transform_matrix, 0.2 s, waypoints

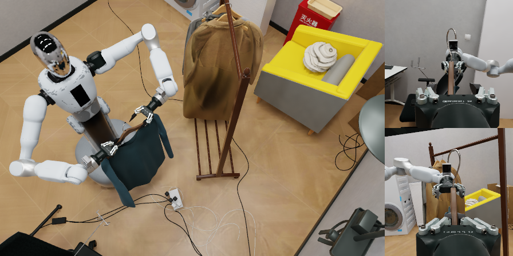R 447 5 1136, -5 99 -11, 99 4 -12, 12. L 438 107 1151, 9 -99 -11, -99 -10 11, 70. Camera 1183 -209 2575, -31 33 -89, 71 70 1
right matrix: 0.117 0.992 -0.050 0.447 0.118 0.036 0.992 0.005 0.986 -0.122 -0.113 1.136; gripper: 0.012
left matrix: 0.117 -0.989 0.088 0.438 -0.099 -0.100 -0.990 0.107 0.988 0.107 -0.110 1.151; gripper: 0.070

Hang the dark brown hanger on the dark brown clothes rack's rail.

right matrix: 0.106 0.992 -0.065 0.446 0.114 0.053 0.992 0.013 0.988 -0.113 -0.108 1.139; gripper: 0.000
left matrix: 0.116 -0.990 0.083 0.438 -0.097 -0.095 -0.991 0.097 0.988 0.107 -0.107 1.151
